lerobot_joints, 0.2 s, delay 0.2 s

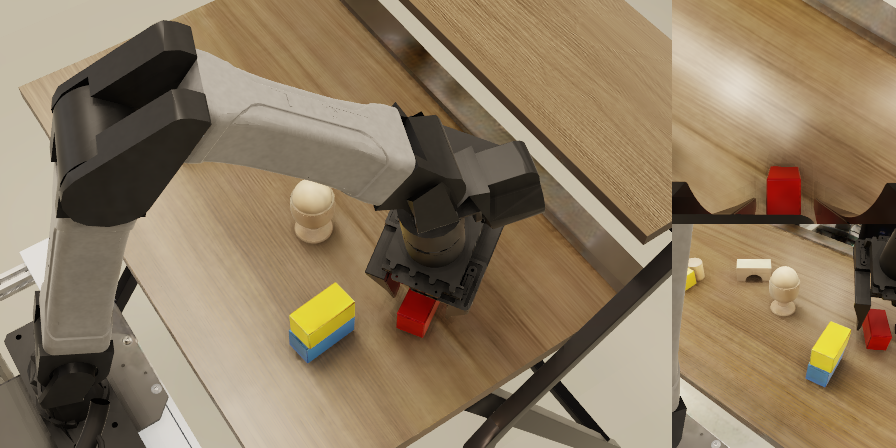R joints -20 107 73 -44 -16 -50, 340 -110 26, 28 18 -94, 53 -85 -1, 56. Camera -8 -486 900, 31 47 -82, 84 -55 0
{"j1.pos": -19.9, "j2.pos": 107.0, "j3.pos": 72.8, "j4.pos": -43.9, "j5.pos": -15.6, "j6.pos": -50.1, "grip.pos": 76}

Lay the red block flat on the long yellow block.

{"j1.pos": -19.9, "j2.pos": 107.0, "j3.pos": 72.8, "j4.pos": -43.9, "j5.pos": -15.5, "j6.pos": -49.7, "grip.pos": 18}
